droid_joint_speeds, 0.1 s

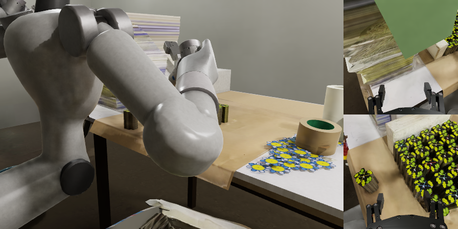R joints 4 56 -10 -133 43 51 36, 331 -67 117, 30 76 -58, 92 -38 -3, 71. L joints 71 47 -106 -121 -58 58 -64, 255 427 282, 74 -33 -58, -38 -93 4, 71. Camera -313 -764 319, 67 69 -26, 72 -70 1

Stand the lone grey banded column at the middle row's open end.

[1.28, -0.50, -1.18, 0.06, -0.27, 0.93, 0.08, 0.00, 0.00, 0.00, 0.00, 0.00, 0.00, 0.00, 0.00, 0.00]
